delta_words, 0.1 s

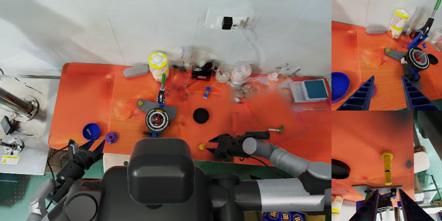R 221 1128 181, -48 86 17, -33 0 -94, 37. L -308 1028 190, 41 36 84, 89 -34 -29, 49. Camera 1244, 0 95 31, 100 0 0

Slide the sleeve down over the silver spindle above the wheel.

R left 4 down 8 away 1 ccw 3 close 1 L right 0 tipaway 0 open 1
